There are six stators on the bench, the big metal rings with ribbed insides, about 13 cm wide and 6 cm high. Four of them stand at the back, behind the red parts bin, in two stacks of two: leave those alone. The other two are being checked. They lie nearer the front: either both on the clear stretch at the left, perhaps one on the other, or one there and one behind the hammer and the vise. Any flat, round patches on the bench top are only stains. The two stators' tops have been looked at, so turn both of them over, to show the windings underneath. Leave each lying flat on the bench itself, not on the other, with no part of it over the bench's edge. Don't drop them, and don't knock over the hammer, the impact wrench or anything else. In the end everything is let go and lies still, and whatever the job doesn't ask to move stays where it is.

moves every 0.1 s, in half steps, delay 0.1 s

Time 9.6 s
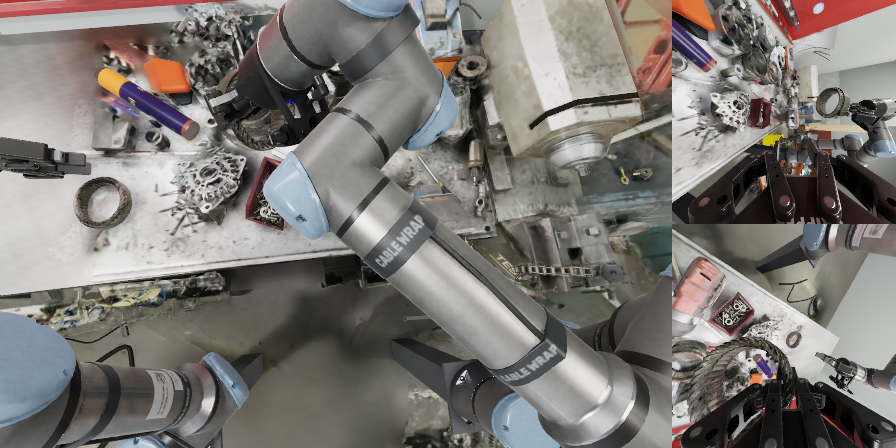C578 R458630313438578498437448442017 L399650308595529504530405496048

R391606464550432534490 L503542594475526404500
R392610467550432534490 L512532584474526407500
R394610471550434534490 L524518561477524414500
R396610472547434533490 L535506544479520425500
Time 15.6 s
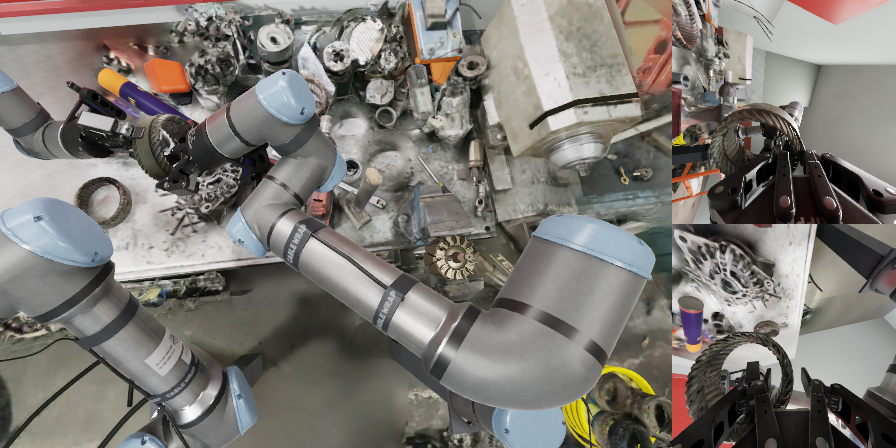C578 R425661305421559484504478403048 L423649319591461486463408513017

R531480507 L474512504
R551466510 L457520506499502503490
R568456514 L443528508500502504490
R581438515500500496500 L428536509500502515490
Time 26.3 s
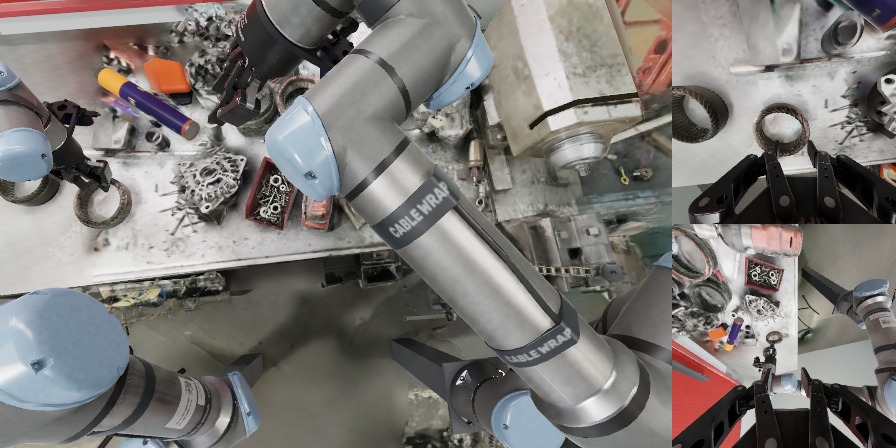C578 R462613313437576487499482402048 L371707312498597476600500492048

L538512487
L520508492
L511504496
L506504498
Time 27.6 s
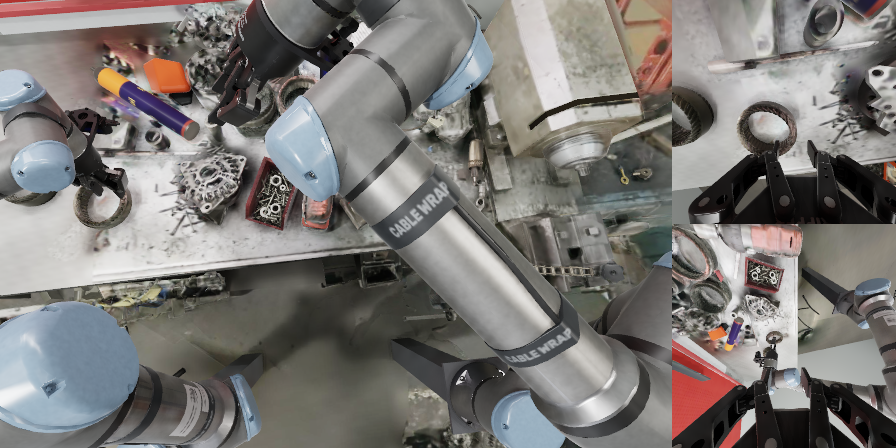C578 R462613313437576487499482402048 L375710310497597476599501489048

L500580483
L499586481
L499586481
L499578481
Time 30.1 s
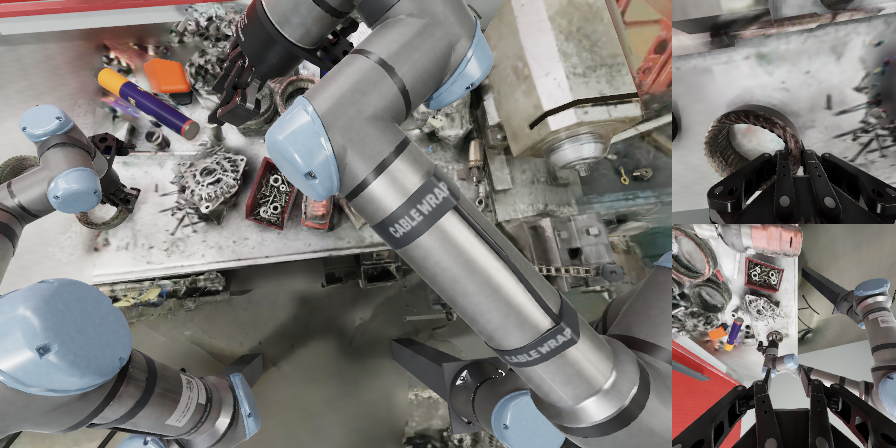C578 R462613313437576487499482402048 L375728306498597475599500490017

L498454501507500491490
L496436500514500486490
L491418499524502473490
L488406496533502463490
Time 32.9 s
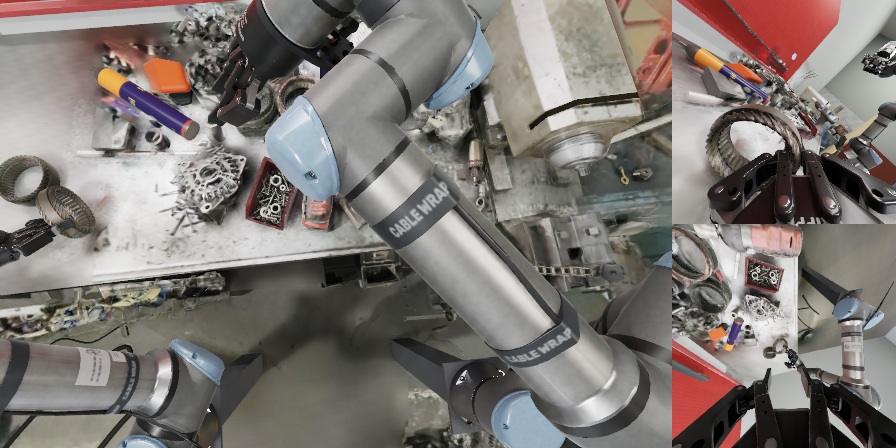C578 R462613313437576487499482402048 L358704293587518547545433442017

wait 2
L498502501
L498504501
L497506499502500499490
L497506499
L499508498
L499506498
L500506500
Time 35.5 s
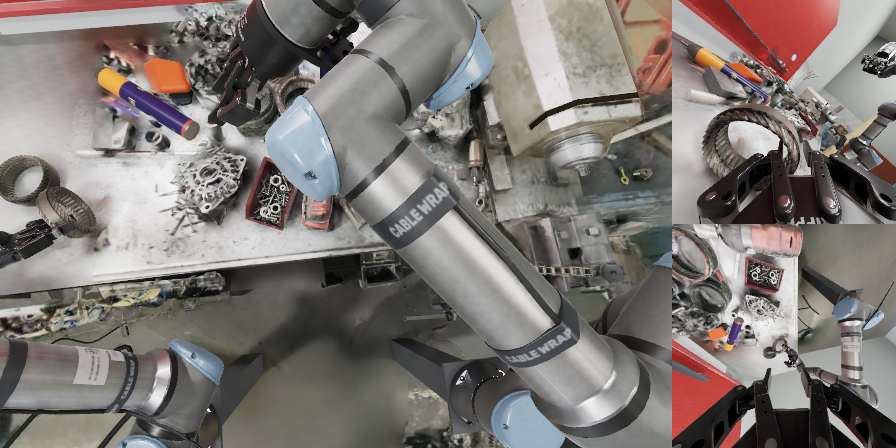C578 R462613313437576487499482402048 L358706293587516547545433441049

L480494488
L469492482
L451486474497504503500
L438482469496506506500
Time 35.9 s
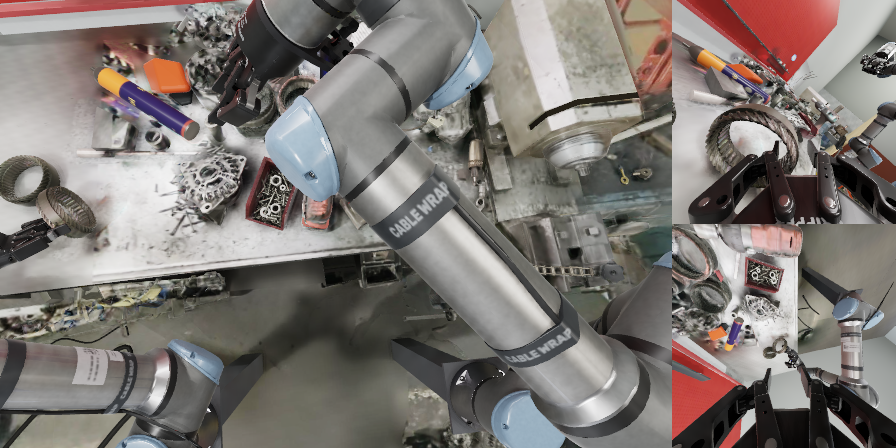C578 R462613313437576487499482402048 L355705292587517547545433441048

L432474469489516515500
L431468472482526524500
L438458479472540539500
L445450487464552551500
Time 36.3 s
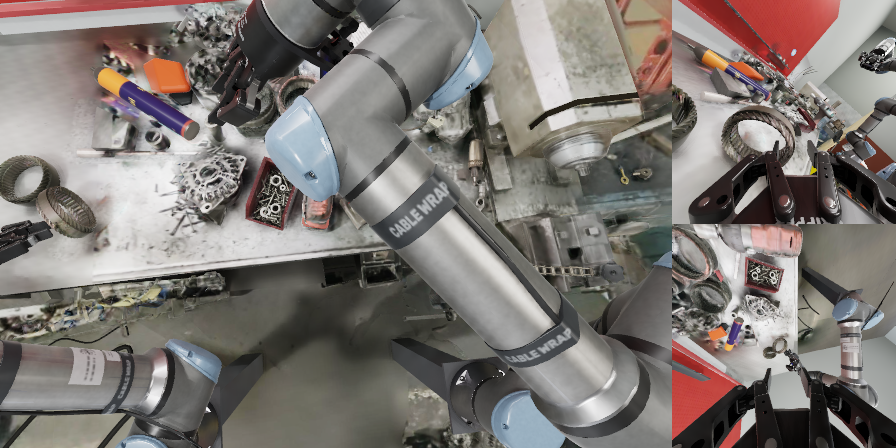C578 R462613313437576487499482402048 L347702288588525539545433441048

L464446501457560560500
L479442513454566568500
L501444525453568570500
L518446536451570573500
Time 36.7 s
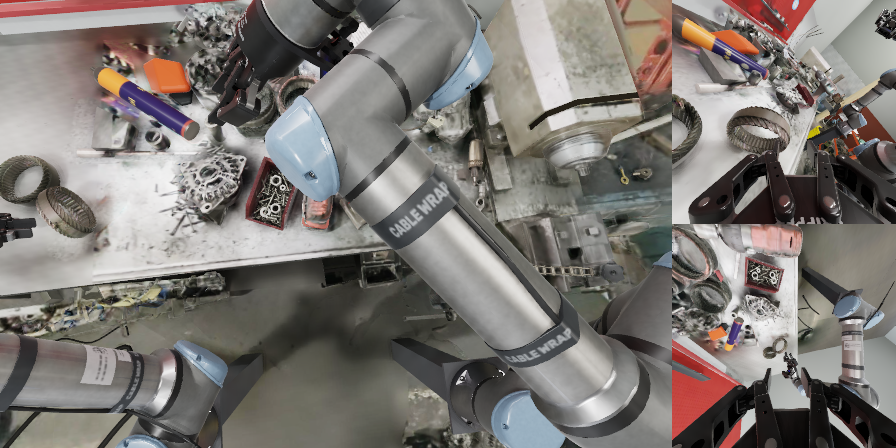C578 R462613313437576487499482402048 L344696288586551509546434441048

L532450543451570573500
L543454548451570573500
L550466549453570572500
L554478550453570572500
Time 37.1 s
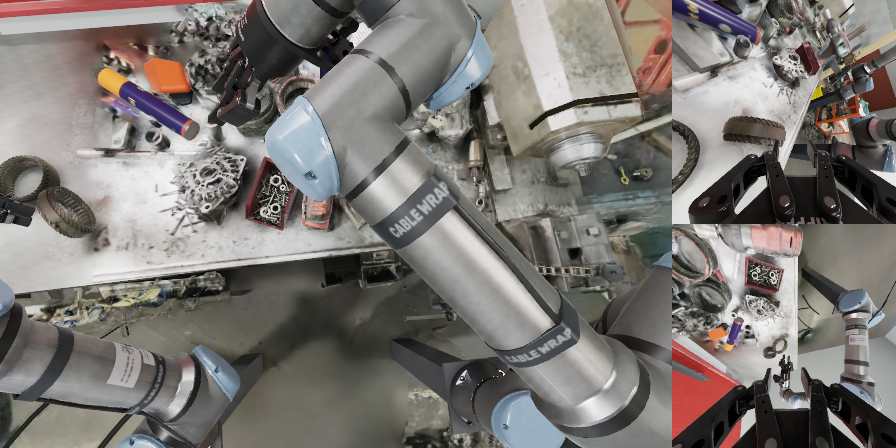C578 R462613313437576487499482402048 L348690293565571474548435441048

L557496546453572572500
L561510545453572572500
L562526542451572571500
L561534540451572571500
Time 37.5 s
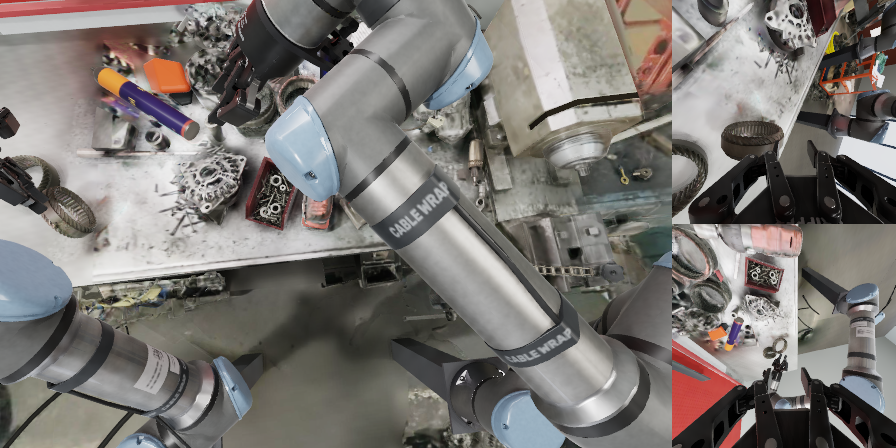C578 R462613313437576487499482402048 L355690298530577444548437439048

L554538534451572571500
L548542528453572572500
L535544518453572570500
L525544509454570570500
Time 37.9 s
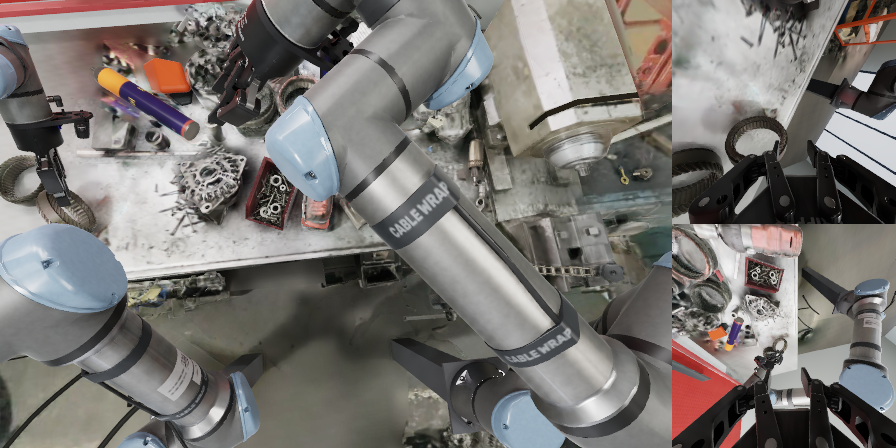C578 R462613313437576487499482402048 L362695302488566426548438438048

L516540502458564562500
L508536499463556553500
L506528498471542541500
L504520499479532530500
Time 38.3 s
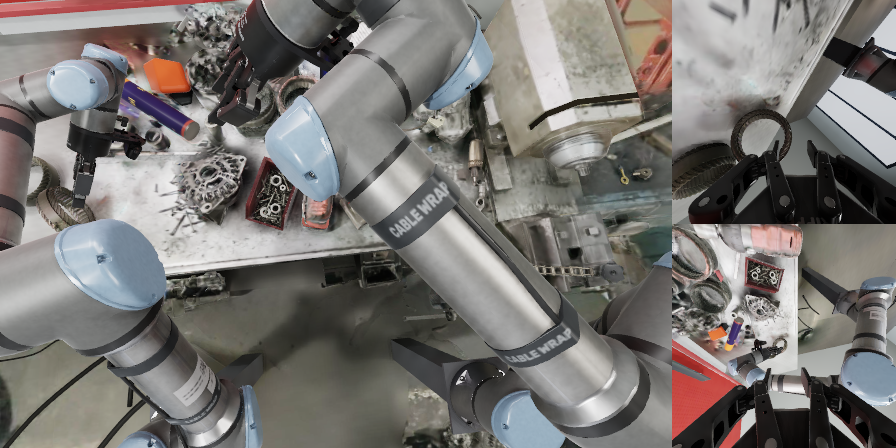C578 R462613313437576487499482402048 L363699302455546423548440436048

L502514499488520518500
L502508499493512509500
L502506499496506506500
L502504499
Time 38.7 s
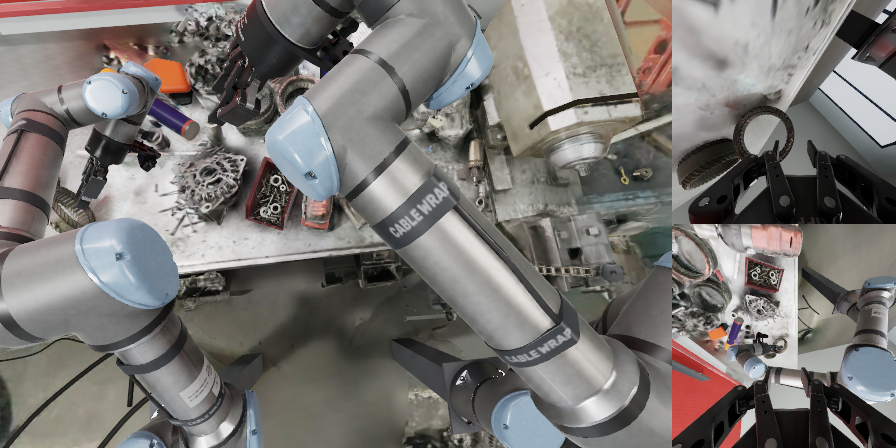C578 R462613313437576487499482402048 L363700302446538425547440435048

hold
hold
hold
hold
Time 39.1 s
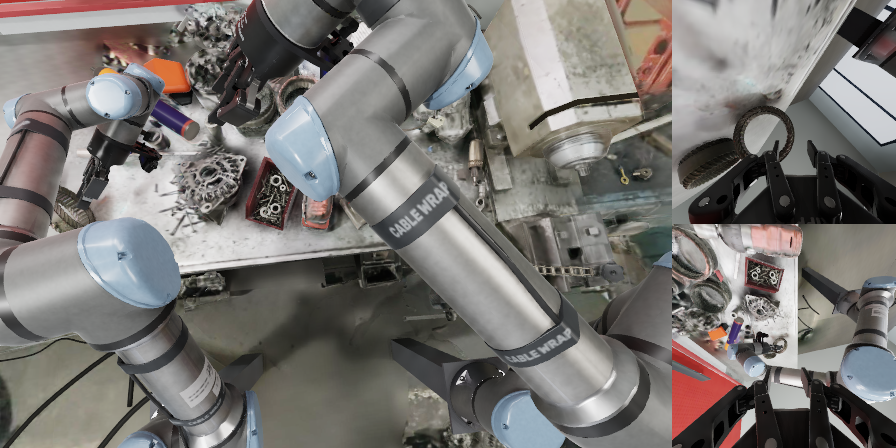C578 R462613313437576487499482402048 L364701302445537425547440435048

hold
L496504495
L493508492
L480518478
L470526467500502500500
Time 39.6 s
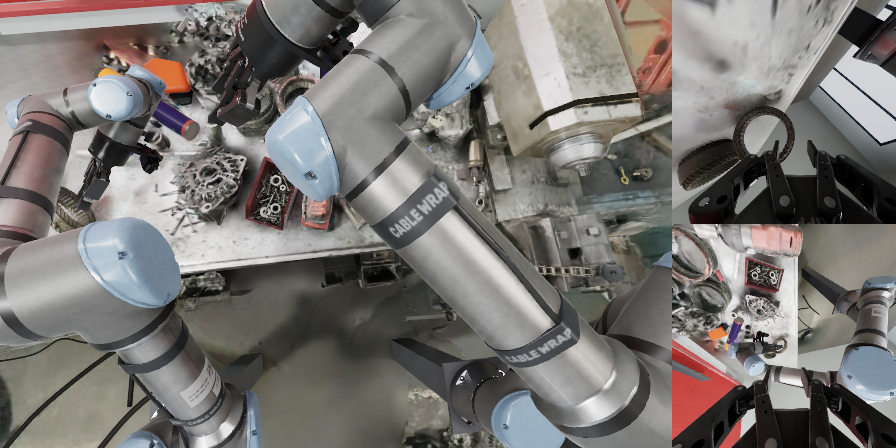C578 R462613313437576487499482402048 L363702301445537425547440436048

L460532453
L454532443
L453530441
L454528443
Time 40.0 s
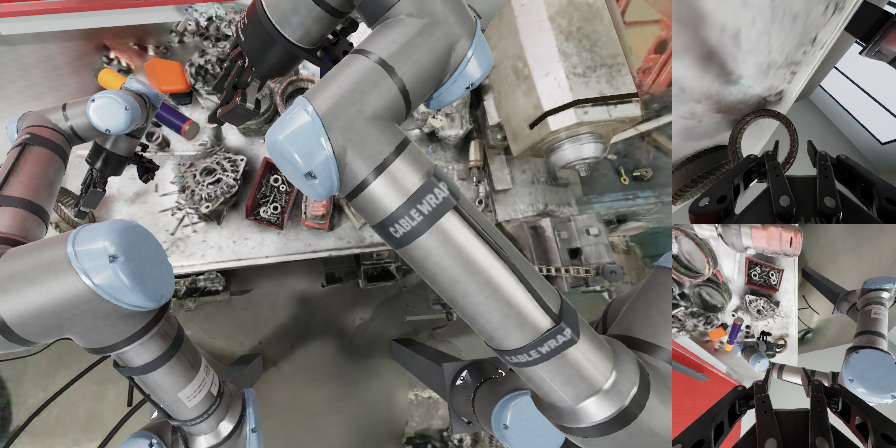C578 R462613313437576487499482402048 L359706296444537426546440435048

L463520455
L472514466
L483506479502500499478
L489502487502500499478
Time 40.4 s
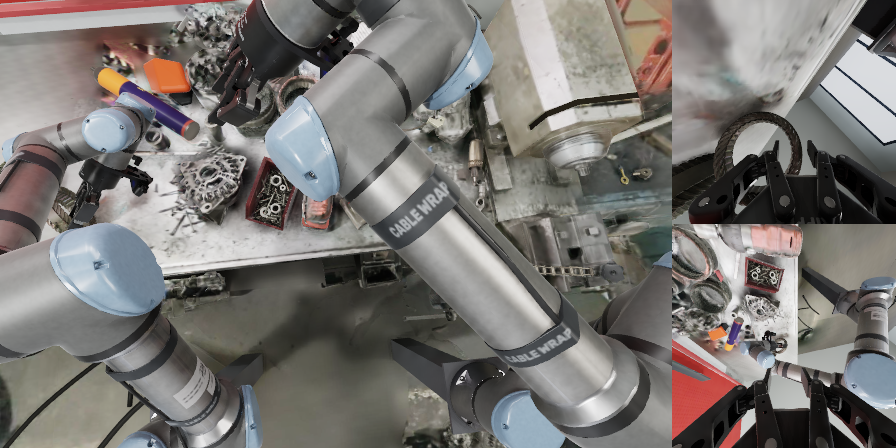C578 R462613313437576487499482402048 L355709290444537426546439435048

L493496494502500499465
L497494497500500500465
L497492499500500500460
L497492499500500500474
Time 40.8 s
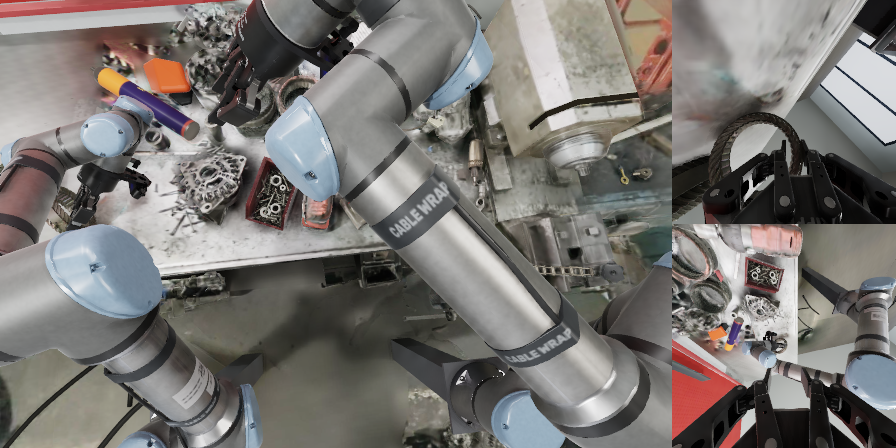C578 R462613313437576487499482402048 L354709290444537426546439435020

L498492501500500500480
L498492501502500499480
L498492501502500499480
L498492501
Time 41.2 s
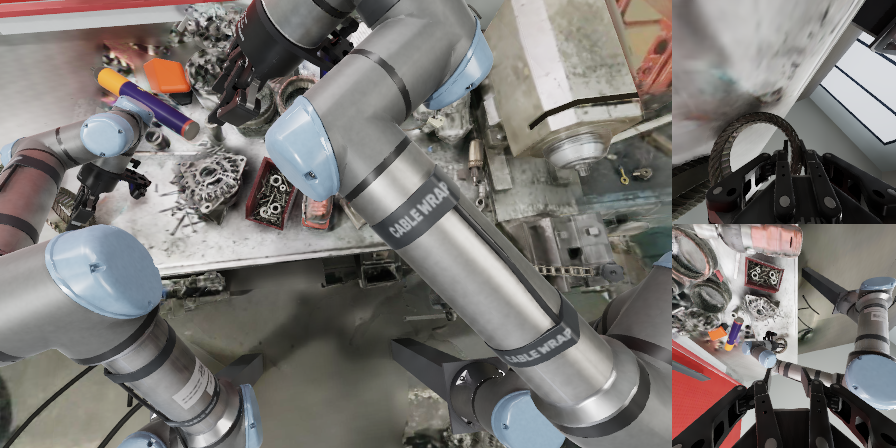C578 R462613313437576487499482402048 L354709289444537426546439435020

L498494501
L500494500
L500496500
L500496500
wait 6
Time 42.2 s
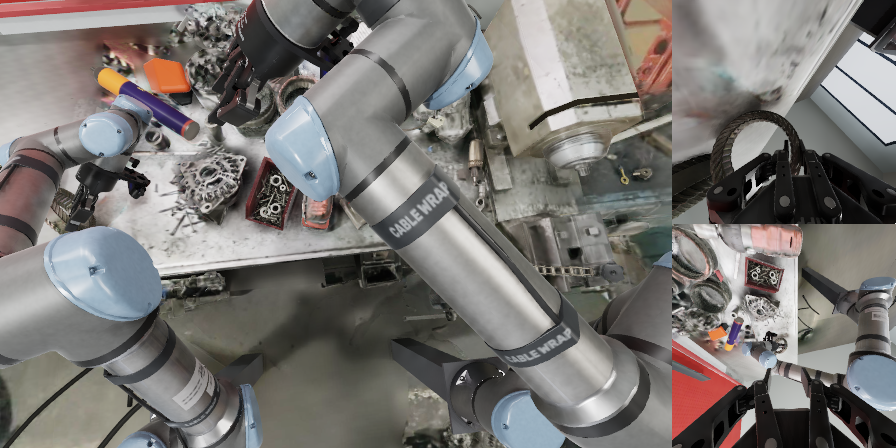C578 R462613313437576487499482402048 L354708290444537426546440435018

L498496501
L500494500
L500484500
L500474500502500499490
L498466501510498492490
L499462503516498485490
L499468503529494471490
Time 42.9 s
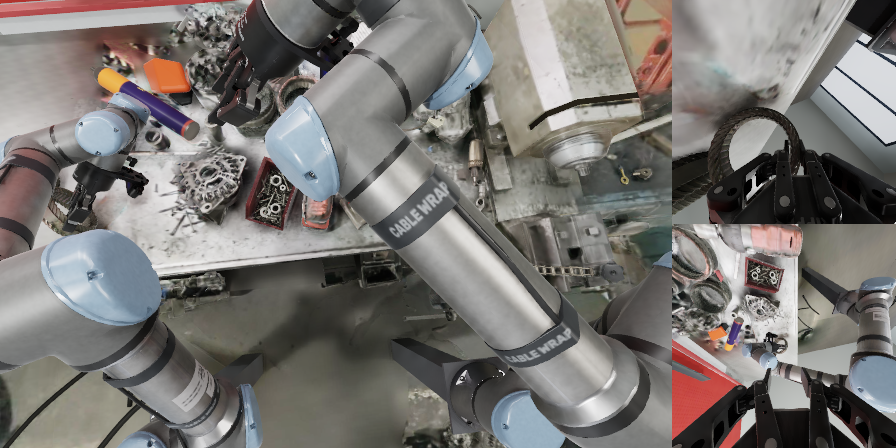C578 R462613313437576487499482402048 L354705289445540426545440434018

L499478503538494461490
L501490502548492453490
L501500504554490446490
L503508507559490442490
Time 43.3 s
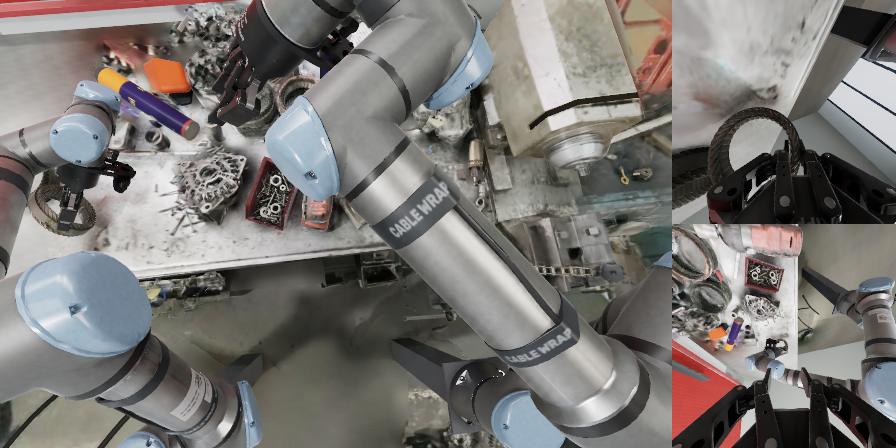C578 R462613313437576487499482402048 L354703289456559433538444426018

L504514509563490441490
L505518513562490439490
L506520515564490438490
L508520516564490438490
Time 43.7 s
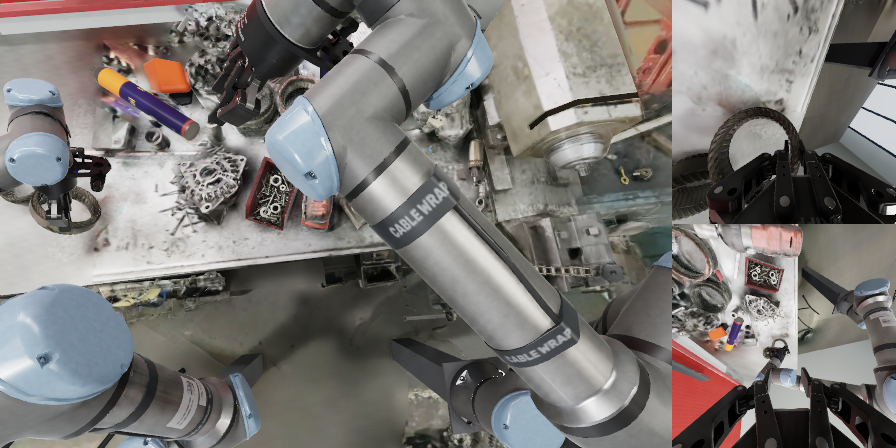C578 R462613313437576487499482402048 L355705289478583449529456415018

L509520518564490440490
L511524517564490440490
L512528519564490440490
L512540519563490441490
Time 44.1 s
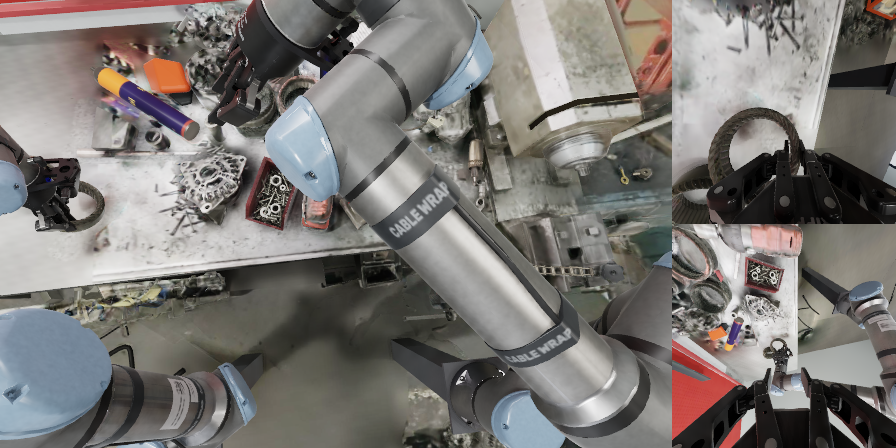C578 R462613313437576487499482402048 L356708291504596472524472407018

L513548521563488441490
L512558519556490446490
L511564517551490450490
L508562514539492463490
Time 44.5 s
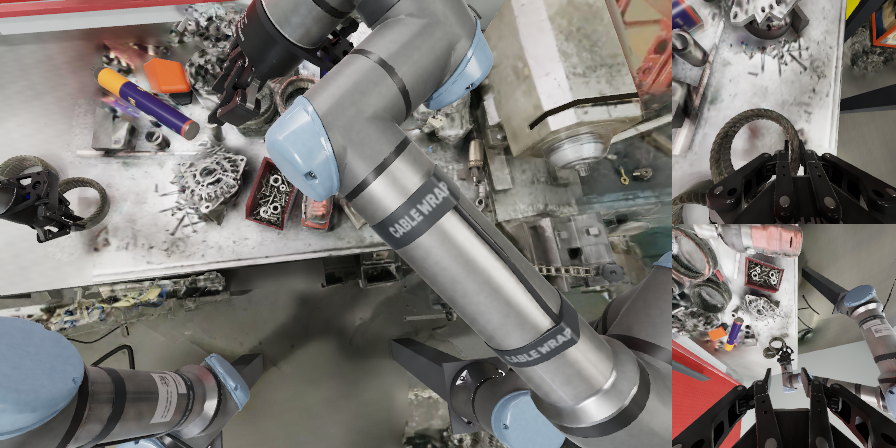C578 R462613313437576487499482402048 L358714293528596497523490403018

L506560510529494471490
L503546507519496482490
L502534506511498489490
L501522504507500495490
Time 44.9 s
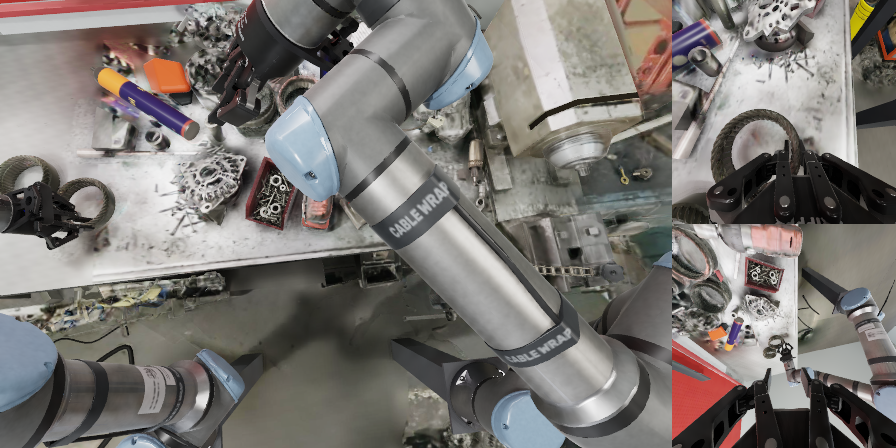C578 R462613313437576487499482402048 L359721294538592509525499403018

L501514502
L501508502
L500506500
hold
